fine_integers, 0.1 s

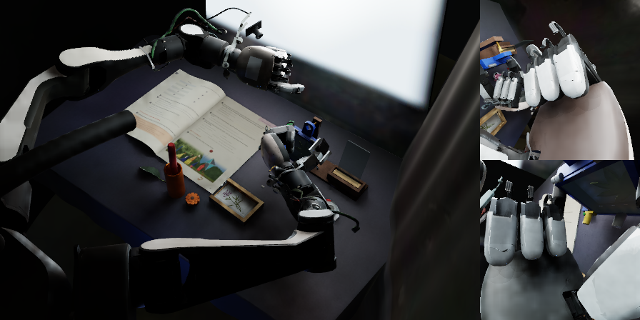R 588 -94 108, 84 -3 -54, -11 -99 -12, 77, tips 18 120 76, 20 18 85, 9 71 10, 26 66 -2, 39 65 -17. L 622 -4 238, 31 -35 -88, -8 -94 34, 88, tips 33 -121 79, 29 -5 84, 25 -66 19, 40 -65 2, 52 -63 -12. Camera -208 -462 1119, 51 36 -79, 58 -82 0
58836,-9383,10802,-26980,2342,-14861,7709,1831,12038,7607,2034,1756,8496,923,7097,995,2575,6561,-221,3899,6535,-1728,62195,-415,23834,27460,-393,4565,8828,3344,-12149,7920,2928,-534,8427,2544,-6619,1878,3952,-6497,212,5227,-6278,-1176

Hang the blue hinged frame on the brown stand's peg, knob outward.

59085,-9421,10661,-27028,2346,-14822,3221,1830,12041,7599,2033,1752,8496,923,7097,994,2575,6561,-221,3902,6537,-1723,62188,-432,23837,27455,-411,4560,9380,3346,-12136,7922,2951,-600,8427,2545,-6619,1879,3952,-6497,212,5226,-6278,-1178
